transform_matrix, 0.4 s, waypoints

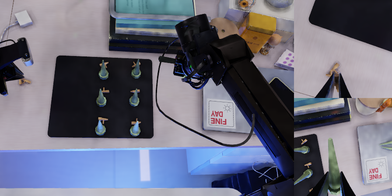R 364 -184 182, 41 -9 -91, -18 -98 1, 17. L 384 271 60, 12 -44 -89, -94 -33 4, 7. Camera 1 4 849, 38 -11 -92, -1 -99 11
right matrix: 0.893 -0.177 0.414 0.364 -0.155 -0.984 -0.086 -0.184 0.423 0.013 -0.906 0.182; gripper: 0.017
left matrix: 0.315 -0.942 0.119 0.384 -0.832 -0.334 -0.443 0.271 0.457 0.041 -0.888 0.060; gripper: 0.007

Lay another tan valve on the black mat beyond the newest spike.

right matrix: 0.814 -0.200 0.546 0.378 -0.152 -0.980 -0.131 -0.123 0.561 0.023 -0.827 0.193; gripper: 0.002
left matrix: 0.268 -0.959 0.093 0.395 -0.817 -0.277 -0.505 0.271 0.510 0.059 -0.858 0.063; gripper: 0.000
